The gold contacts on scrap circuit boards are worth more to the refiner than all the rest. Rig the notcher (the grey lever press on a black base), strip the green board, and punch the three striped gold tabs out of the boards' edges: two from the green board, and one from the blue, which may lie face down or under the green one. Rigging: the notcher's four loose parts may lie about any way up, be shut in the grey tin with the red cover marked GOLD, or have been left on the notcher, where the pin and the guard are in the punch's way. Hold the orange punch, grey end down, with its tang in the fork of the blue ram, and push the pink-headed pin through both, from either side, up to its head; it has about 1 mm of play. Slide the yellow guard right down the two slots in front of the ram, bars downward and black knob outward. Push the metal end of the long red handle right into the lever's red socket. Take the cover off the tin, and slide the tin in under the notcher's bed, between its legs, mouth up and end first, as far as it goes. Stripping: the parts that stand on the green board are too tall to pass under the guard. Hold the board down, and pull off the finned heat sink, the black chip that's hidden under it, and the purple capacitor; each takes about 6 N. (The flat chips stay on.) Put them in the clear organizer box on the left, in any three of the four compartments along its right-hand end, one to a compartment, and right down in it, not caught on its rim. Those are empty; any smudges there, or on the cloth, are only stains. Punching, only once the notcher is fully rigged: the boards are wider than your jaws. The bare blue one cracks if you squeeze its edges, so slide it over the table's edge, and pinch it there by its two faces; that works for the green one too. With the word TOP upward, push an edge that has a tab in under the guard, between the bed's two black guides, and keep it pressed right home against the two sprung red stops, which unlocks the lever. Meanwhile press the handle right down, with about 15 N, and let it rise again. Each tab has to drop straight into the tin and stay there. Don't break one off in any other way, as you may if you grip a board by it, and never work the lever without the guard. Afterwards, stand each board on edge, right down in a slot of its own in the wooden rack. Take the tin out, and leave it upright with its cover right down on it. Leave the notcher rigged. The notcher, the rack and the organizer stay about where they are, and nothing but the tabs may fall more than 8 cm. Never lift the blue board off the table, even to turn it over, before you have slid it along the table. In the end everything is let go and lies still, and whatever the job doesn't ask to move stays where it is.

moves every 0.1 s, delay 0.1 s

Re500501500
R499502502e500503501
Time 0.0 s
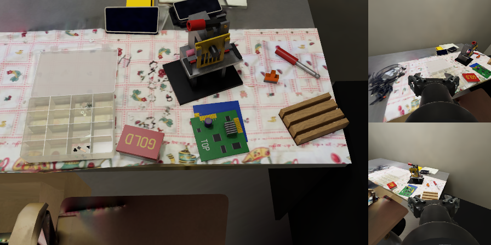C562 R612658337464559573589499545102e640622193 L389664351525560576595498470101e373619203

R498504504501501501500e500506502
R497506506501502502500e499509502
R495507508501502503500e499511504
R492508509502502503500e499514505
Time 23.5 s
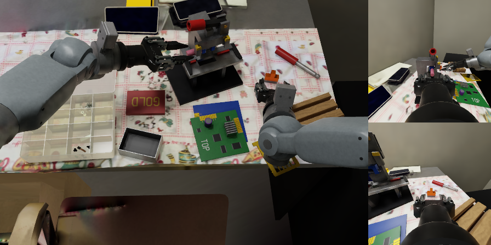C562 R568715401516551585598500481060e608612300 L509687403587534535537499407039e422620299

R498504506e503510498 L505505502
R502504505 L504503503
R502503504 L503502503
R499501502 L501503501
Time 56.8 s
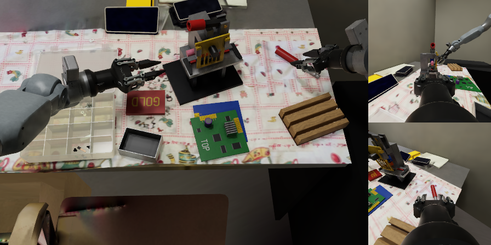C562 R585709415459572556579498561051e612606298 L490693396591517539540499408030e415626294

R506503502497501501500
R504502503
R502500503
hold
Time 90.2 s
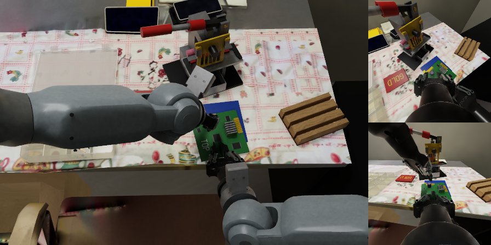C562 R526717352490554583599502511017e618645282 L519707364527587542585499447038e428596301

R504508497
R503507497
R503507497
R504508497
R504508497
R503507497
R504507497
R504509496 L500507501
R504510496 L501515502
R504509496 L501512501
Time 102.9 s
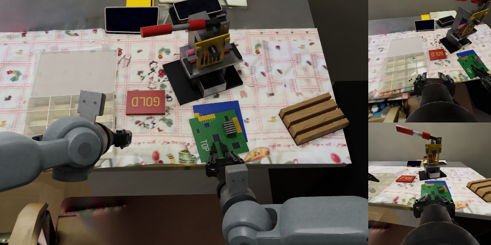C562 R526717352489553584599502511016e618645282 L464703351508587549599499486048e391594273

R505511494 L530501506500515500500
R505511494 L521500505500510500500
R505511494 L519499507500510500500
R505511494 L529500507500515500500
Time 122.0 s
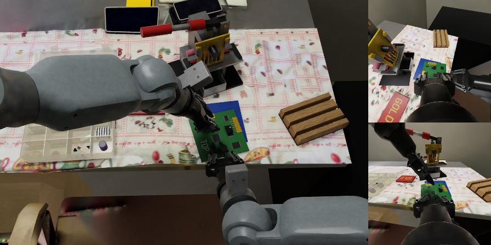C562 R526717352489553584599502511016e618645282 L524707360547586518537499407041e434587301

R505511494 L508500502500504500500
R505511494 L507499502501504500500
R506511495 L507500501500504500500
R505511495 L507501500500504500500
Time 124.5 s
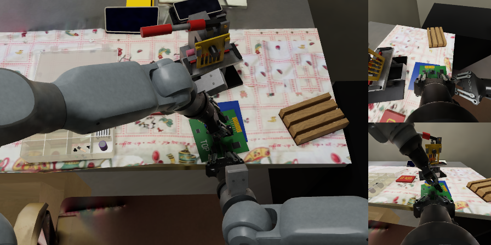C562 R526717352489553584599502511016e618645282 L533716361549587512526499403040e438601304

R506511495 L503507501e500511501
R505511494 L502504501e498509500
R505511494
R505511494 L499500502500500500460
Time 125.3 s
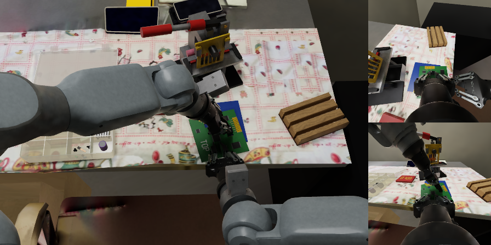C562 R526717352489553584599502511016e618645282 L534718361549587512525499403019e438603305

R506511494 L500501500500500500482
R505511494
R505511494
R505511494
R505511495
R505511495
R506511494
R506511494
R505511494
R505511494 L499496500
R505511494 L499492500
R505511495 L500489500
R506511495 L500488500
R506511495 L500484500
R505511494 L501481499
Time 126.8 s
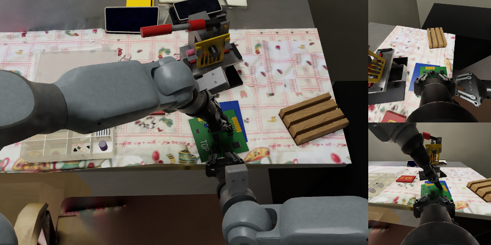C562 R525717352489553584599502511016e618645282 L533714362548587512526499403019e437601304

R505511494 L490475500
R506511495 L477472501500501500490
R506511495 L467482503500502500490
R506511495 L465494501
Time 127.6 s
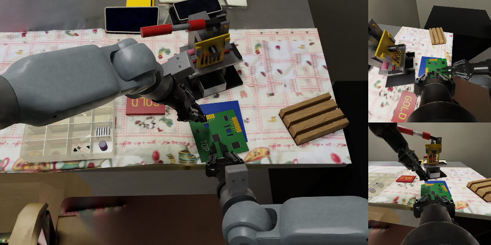C562 R525717352489553584599502511016e618645282 L516705363549586510522499402019e425593299

R506511495 L462498504500502500490
R505511495 L463498504500502500490
R505511494 L462497505500502501490
R506511495 L463498504
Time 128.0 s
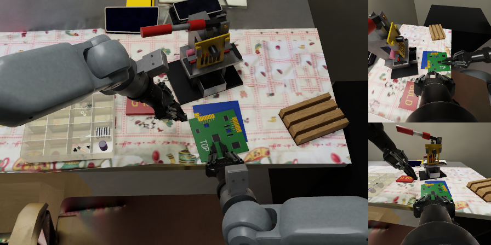C562 R525717352489553584599502511016e618645282 L502705364550586508518499402019e419592296

R506511495 L478497504
R506511495 L478498503501501500490
R505511494 L471497502501503499490
R505511494 L460498505500501500490
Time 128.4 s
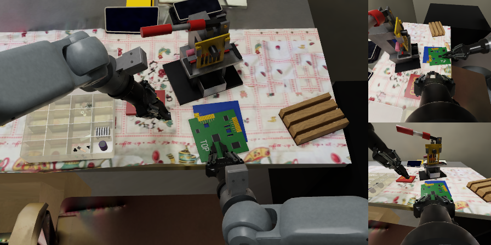C562 R525717352489553584599502511016e618645282 L491704365550586507516499401019e415592294

R506511495 L476498504
R506511495 L478497504501501500490
R506511495 L471497503501503500490
R505511494 L460498506
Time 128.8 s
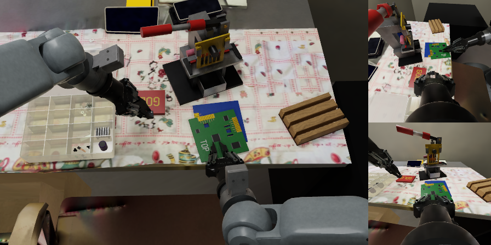C562 R525717352489553584599502511016e618645282 L480704366550586506513499401019e411592291

R505511494 L477497504
R506511495 L477498503500501500490
R506511495 L471497502
R506511495 L463499506500501500490
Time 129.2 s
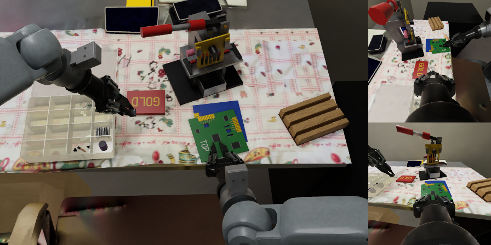C562 R525717352489553584599502511016e618645282 L469703367550586505511499401019e408592289

R505511494 L476500503
R505511494 L482500503
R506511495 L482499501500501500490
R506511495 L481500501
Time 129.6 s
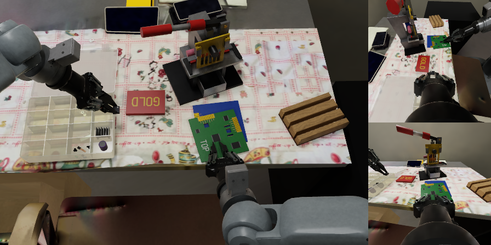C562 R525717352489553584599502511016e618645282 L459703368551586504509499400019e406594288

R506511495 L485500502
R505511494 L488500501500501501490
R505511494 L490500500
R506511495 L492499501
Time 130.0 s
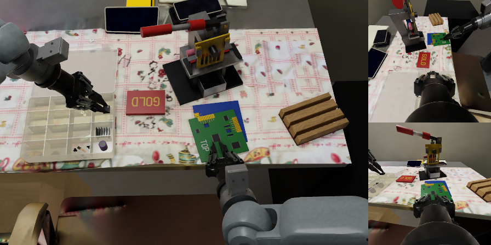C562 R525717352489553584599502511016e618645282 L454703369550586504509499400019e405595288

R506511495 L492499500
R506511495 L491500500
R505511494 L491500500
R505511494 L495500499
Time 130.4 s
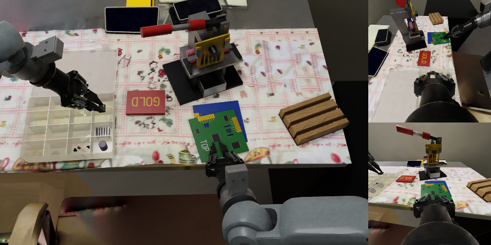C562 R525717352489553584599502511016e618645282 L450703369550587503508499400019e405595288

R506511495 L497500500
R506511495
R506511495
R505511494
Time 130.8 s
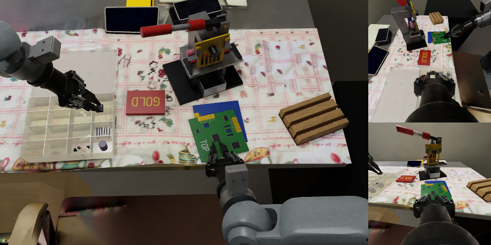C562 R525717352489553584599502511016e618645282 L449703370550587504508499400019e405595288

R505511494
R506511495
R506511495
R506511495 L500505499
R505511494 L501510499
R505511494 L500514500
R506511495 L500513501
R506511495 L500507501
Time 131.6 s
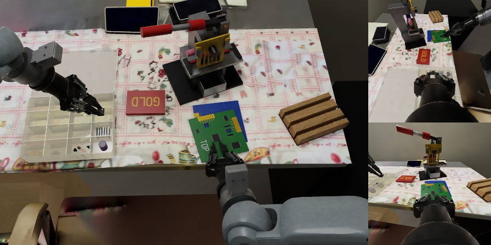C562 R525717352489553584599502511016e618645282 L449707369550587503508499400019e405597288

R506511495 L500507501
R506511494 L501508502
R505511494 L501509501
R505511495 L501504502
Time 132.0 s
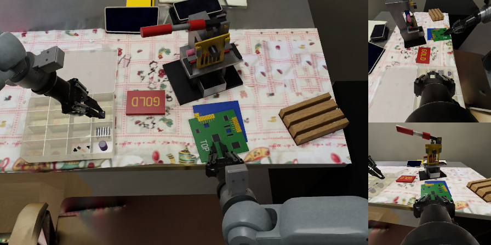C562 R525717352489553584599502511016e618645282 L449710369550587503508499400019e406599289

R506511495 L500504502
R506511495 L501506501
R506511495 L501508501
R506511494 L501506501
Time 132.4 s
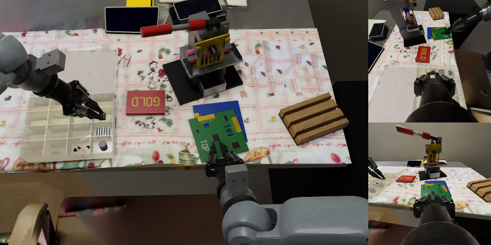C562 R525717352489553584599502511016e618645282 L449713369550587503508499400019e406601289

R505511494 L501503502501501500514
R505511495 L501501502501501500508
R506511495 L501500501500500500506
R506511495
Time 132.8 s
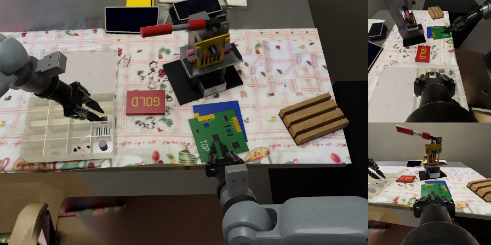C562 R525717352489553584599502511016e618645282 L449714369550587503508499400026e406602290

R506511495
R506511494
R505511494
R505511495
R506511495
R506511495
R506511494
R506511494
R505511495
R505511495
R504499496 L500491501
R503487498 L500483501
R499482510493499498540 L500473501
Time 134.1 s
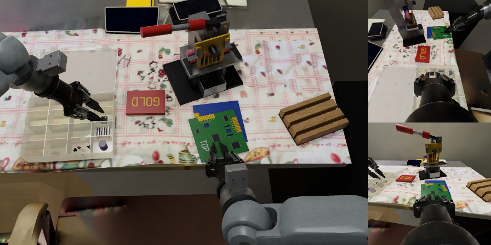C562 R526717351490555583599501511016e618644282 L449712369550587503508499400027e406600289

R495480524490497498540 L499471499
R496484532490497498540 L504467502502497498480
R500495531489498497540 L508466505504494496480
R501499525492498498536 L508472504504494496487
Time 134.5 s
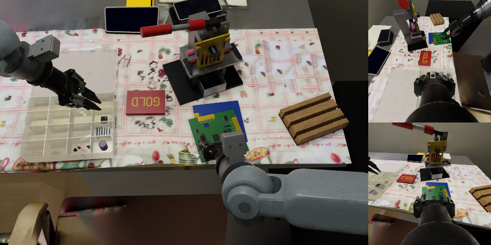C562 R524713357488567573599501515058e619638285 L450702370550586505510500400020e404594287

R499498523493498498523 L510473504503493495500
R500502522491498497509 L512469507504492494500
R499499526492498498500 L512465509506491494500
R502501524492499498500 L513466508506491494500
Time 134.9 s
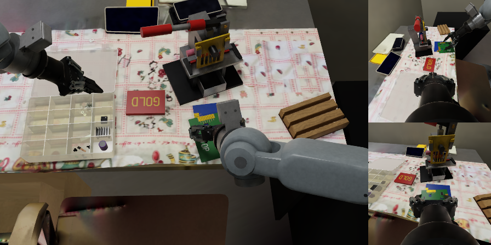C562 R522713365487577562598500520094e616634290 L453690373555582516522505402003e399589281

R501501522492499498500 L515467506505491493500
R500500521493499498500 L514469506505492494500
R501500520494499498500 L514470508505490494500
R502502518494499498500 L516468510506489492500
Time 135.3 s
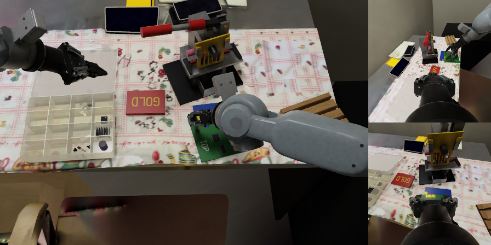C562 R521714373487586550597500524094e611630295 L459675378558574533538510408003e393585273

R502501514495500499500 L513477505505493494500
R503506510e493487508 L513478506505491494500
R502513506499500500500e493488507 L516473511507487492500
R504511503 L513481504505493495500
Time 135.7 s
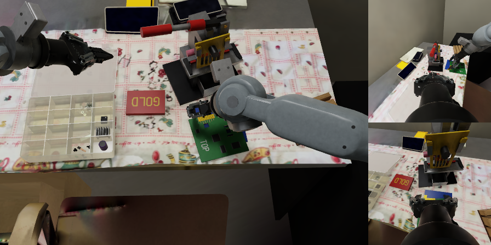C562 R521716377487588545597502525094e607627299 L464665383559565548554513417003e389585268

R504504503 L514484503504493495500
R502500503 L514477512506488493500
R502500502e497489504 L520475510507487491500
R502500501e497486505 L520478509508487491500
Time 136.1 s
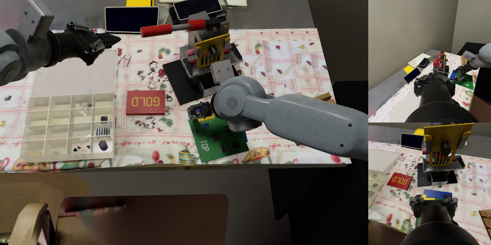C562 R521718377487589544597501525094e606626300 L469656388555555563568514428003e387586265

R503499502 L520483509507487491500
R501501501 L520485510507487491500
L521490510508487492500
Re497492503 L522493509507487491500
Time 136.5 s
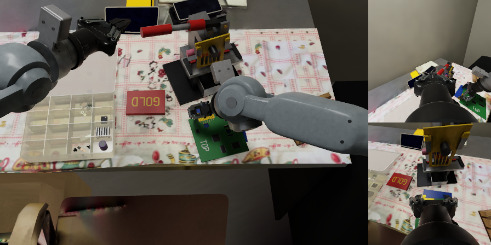C562 R522718378488589544597501525094e606623301 L475649393547542578582511444003e387589266

Re497489504 L522498508506488491500
R502499502 L521500510507488492500
R502500502 L518502509506489493500
L517502507505490493500
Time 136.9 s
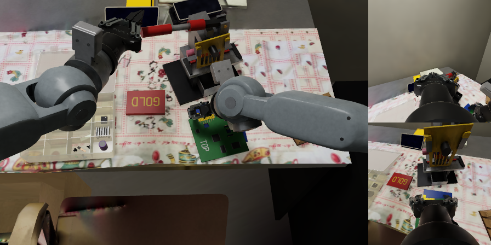C562 R521718378488589544597501525094e605620302 L483647399533526591594505465003e393594276

L509500505504494496500
R502501501e497492503 L508504503502497498500
R502501501e497491503 L503502506503495497500
R502499502 L506503503502497498500
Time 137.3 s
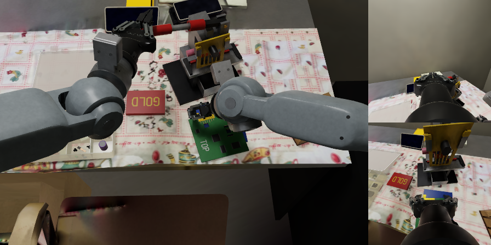C562 R521718378487589544597501525094e605619302 L487649401525520595597500474003e399598283

L502503502
L499503502
L500505501
L500506500501499499500
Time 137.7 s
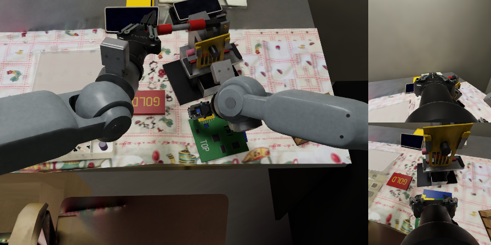C562 R522718378488589544597501525094e604617302 L488650401524518595597499476003e401600285

Re496492503 L500507500
Re496491503 L500507500
hold
hold
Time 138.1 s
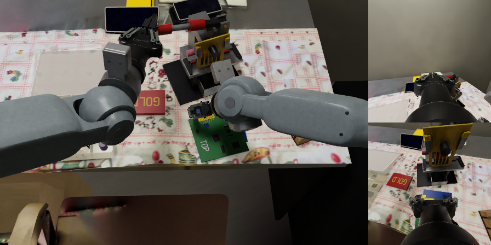C562 R522718378488589545597501525094e604615303 L488653402523518596597498477003e401601286

hold
hold
R499504500
R499509499
R501508495
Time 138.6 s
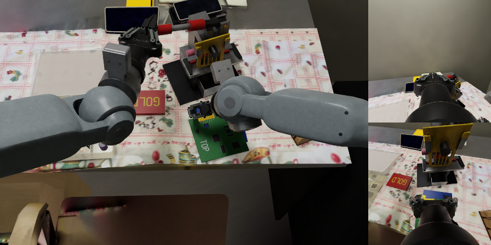C562 R521718378488589545597501525094e603615303 L488653402523517596597499477003e401601286

R504505492
R503502490500498499500
R504502489500497499500
R503501488500496499500
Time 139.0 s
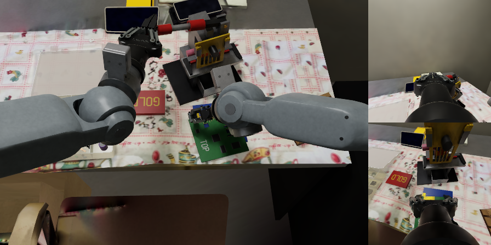C562 R522720376487589545596500526094e604616302 L488653402523517596597499477003e401601286

R503501488500496500500
R502501488499496500500
R502501488499496499500e504492498
R502501488500495499500e504491498
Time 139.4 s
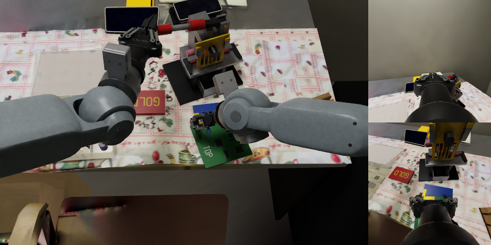C562 R522720372485589544595500531094e607615301 L488653402523517596597499477003e401601286

R502501488500495500500
R503501488499496500500
R503501488499496500500
R502501488500496500500
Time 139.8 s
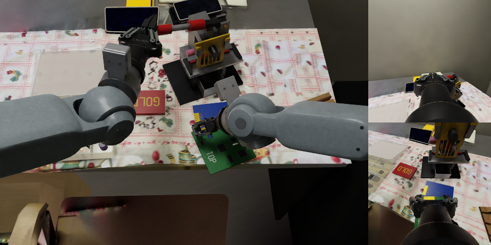C562 R523720368482589543593500537094e609613300 L488653402523517596597499477003e401601286

R503501488500496500500
R502501488499496500500
R503501488499496499500e504491498
R502500492e501491500
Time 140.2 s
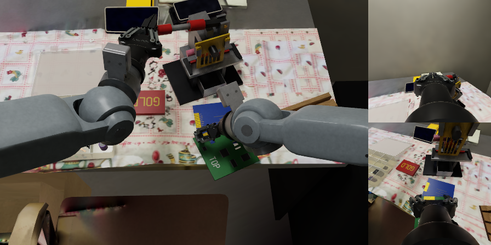C562 R523720364480589542591500542094e611612298 L488653402523517596597499477003e401601286

R501500493500498500500
R500500492500497500500
R502501491
R502501492500497500500
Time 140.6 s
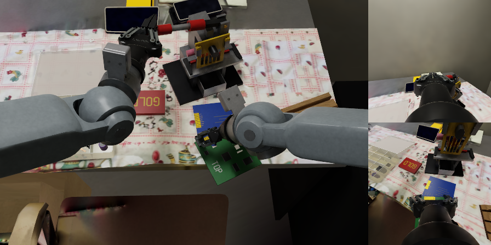C562 R523720361479589541589500545094e612609298 L488653402523517596597499477003e401601286

R502501492500497500500
R503501492499497500500e502493499
R501501494e500493500
R502500498
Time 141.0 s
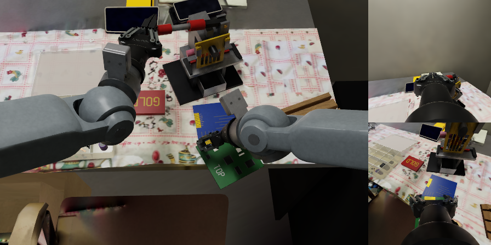C562 R524721359477589540587501549094e613608297 L488653402523517596597499477003e401601286

R500500498
R500500498
R500500498
R500500498
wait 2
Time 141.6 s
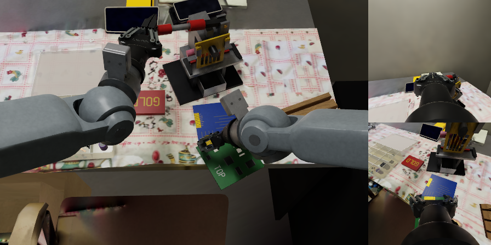C562 R524720359477589540587500549094e613607297 L488653402523517596597499477003e401601286

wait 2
R499491503
R497482507
R499475497502503505460
R503474484503506510460
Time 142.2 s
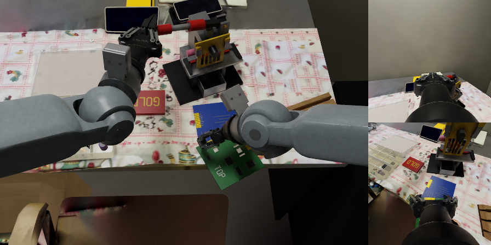C562 R524716359476588540587501549089e615606295 L488653402523517596597499477003e401601286

R506482469501508514460
R505486465502508516464
R503494475501504510476
R503496473500505510488
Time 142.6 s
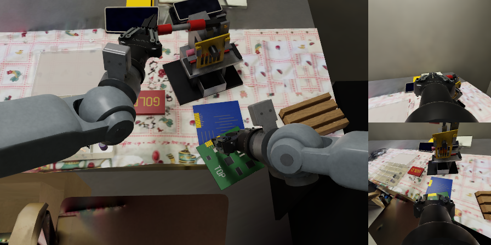C562 R527709350465581547591516539036e628607283 L488653402523517596597499477003e401601286

R504490472502508515500
R504497476500505509500
R503498477500505509500
R504493476502508514500
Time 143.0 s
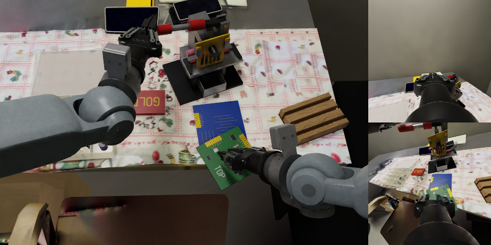C562 R528707341458576551590528533029e635609273 L488653402523517596597499477003e401601286

R507499469501509516500
R504499471501508517500
R505501473500509517500
R506503476501509516500
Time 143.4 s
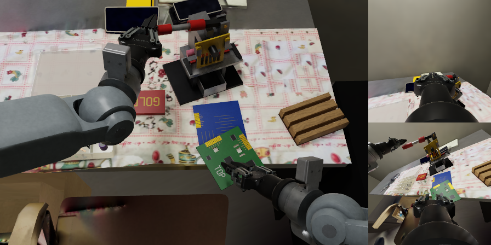C562 R530703331448560561584550523029e642612259 L488653402523517596597499477003e401601286

R504505477501509516500
R505506479500509516500
R505507481501509515500
R506509483501509515500
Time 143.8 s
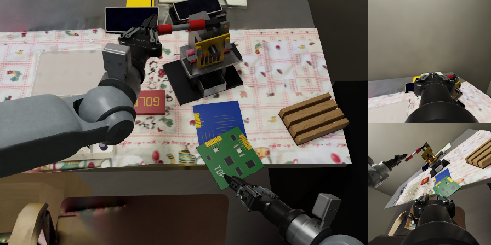C562 R531702323443546568573567515029e644615254 L488653402523517596597499477003e401601286

R503511483500508515500e497525499
R504512485501509515500e501538476
R503513489501510516500
R505515490501511517500e497554446
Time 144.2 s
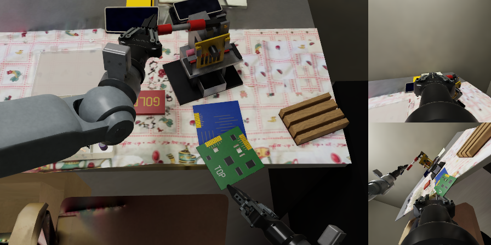C562 R532704317444529577555583509029e643627249 L488653402523517596597499477003e401601286

R506518492501512518500e492555447
R507521494501513519500e486553452
R507525497500512516500
R503523501501510515500
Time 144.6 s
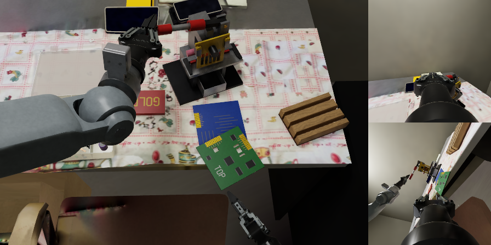C562 R532709315450512586532594505029e639647232 L488653402523517596597499477003e401601286

R501520503502509514500e475541469
R501520503501508511500e475536466
R504517503501507509500
R503511501500504505500
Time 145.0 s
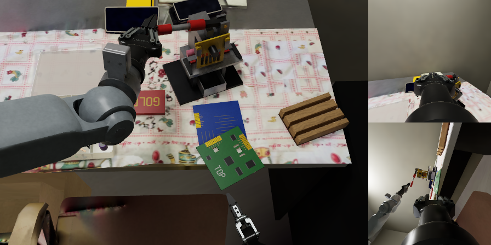C562 R531715316459500591513599506029e629662221 L488653402523517596597499477003e401601286

R502510501500503503500
R501508502501503505500e484515478
R500510502500504506500e480517473
R503511501499505505500
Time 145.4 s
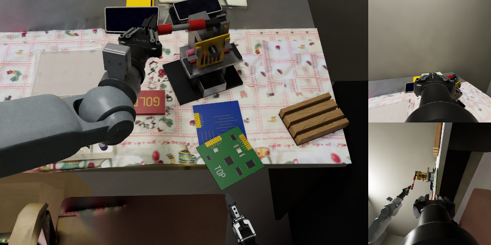C562 R531718316463496593506600507029e624668216 L488653402523517596597499477003e401601286

R502510501500504505500
R501508501500503504500
R501506501e490506488
R501503500e494503489
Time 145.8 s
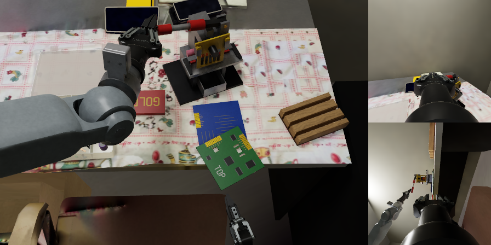C562 R531720317468493594500600507029e618673211 L488653402523517596597499477003e401601286

R503503500
R501503500
R501502500
R501502500
R501502500
R501502500
R501502500
R500502499
hold
